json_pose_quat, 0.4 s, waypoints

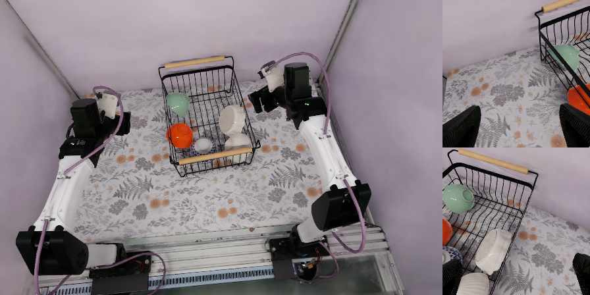R 445 -215 324, 76 33 -56, 45 -89 8, 94. L 428 264 291, 85 -11 -51, -21 -96 -16, 70. Camera -128 -38 1000, 48 -3 -87, -9 -100 -2
{"right": {"position": [0.445, -0.215, 0.324], "rotation": [0.076, -0.855, -0.221, -0.464], "gripper": 0.094}, "left": {"position": [0.428, 0.264, 0.291], "rotation": [0.014, -0.860, 0.133, -0.493], "gripper": 0.070}}

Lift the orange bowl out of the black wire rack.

{"left": {"position": [0.445, 0.122, 0.234], "rotation": [0.113, -0.937, 0.030, -0.328]}}
